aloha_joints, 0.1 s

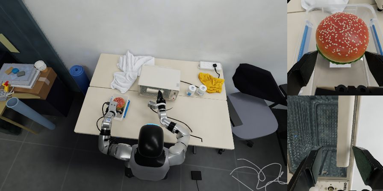R joints -61 -30 59 1 -31 50 -2, 434 -40 136, 98 20 -4, 4 1 100, 50. L joints -20 49 15 -11 -40 62 -8, 340 258 43, 78 -13 -61, -16 -99 1, 82. Camera -127 34 1131, 47 3 -88, 9 -100 2
[-0.344, 0.848, 0.265, -0.197, -0.699, 1.089, -0.136, 1.00, -1.059, -0.517, 1.033, 0.020, -0.543, 0.865, -0.033, 0.61]

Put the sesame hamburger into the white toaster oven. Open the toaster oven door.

[-0.395, 0.839, 0.218, -0.139, -0.676, 1.064, -0.137, 0.99, -1.083, -0.511, 1.019, 0.043, -0.540, 0.850, -0.040, 0.55]
